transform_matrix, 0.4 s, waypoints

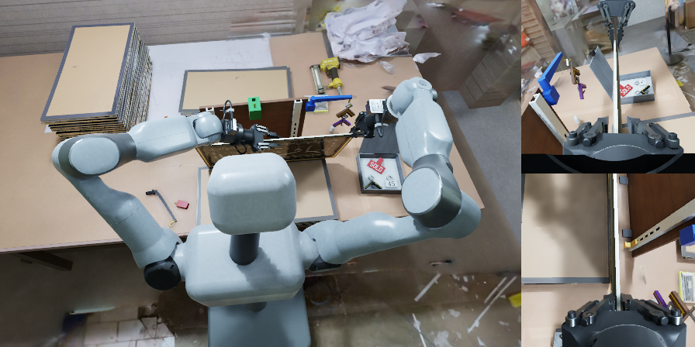R 407 -405 327, 27 24 -93, 96 -1 28, 10. L 408 -150 327, 13 -85 -51, -96 1 -27, 29. Camera -193 -37 1215, 47 -3 -88, -9 -100 -1
right matrix: -0.061 0.961 0.269 0.407 0.970 -0.007 0.243 -0.405 0.235 0.275 -0.932 0.327; gripper: 0.010
left matrix: -0.233 -0.963 0.133 0.408 -0.525 0.010 -0.851 -0.150 0.819 -0.269 -0.508 0.327; gripper: 0.029

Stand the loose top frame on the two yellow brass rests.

right matrix: -0.061 0.961 0.270 0.407 0.970 -0.006 0.243 -0.405 0.235 0.277 -0.932 0.327; gripper: 0.000
left matrix: -0.233 -0.963 0.136 0.411 -0.525 0.007 -0.851 -0.153 0.818 -0.270 -0.507 0.319; gripper: 0.030
